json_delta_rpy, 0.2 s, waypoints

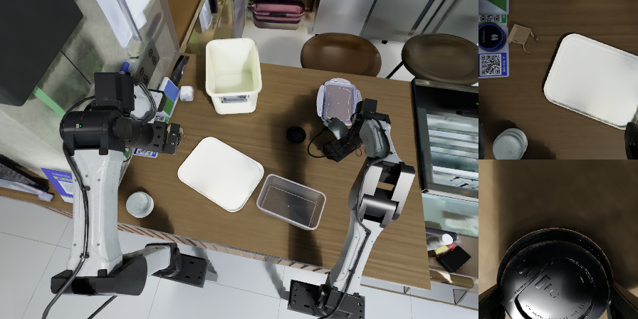R 496 -224 15, 14 19 -97, 76 -65 -2, 71. L 273 277 320, 49 1 -87, 1 -100 -1, 98. Camera -11 -10 873, 42 13 -90, 22 -98 -4

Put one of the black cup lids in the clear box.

{"right": {"position": {"x": -8.9, "y": 6.6, "z": 59.5}, "rotation": {"roll": -0.1, "pitch": -0.7, "yaw": 0.8}, "grip": 0.66}, "left": {"position": {"x": 0.3, "y": 0.0, "z": 0.0}, "rotation": {"roll": 0.0, "pitch": 0.2, "yaw": 0.1}}}
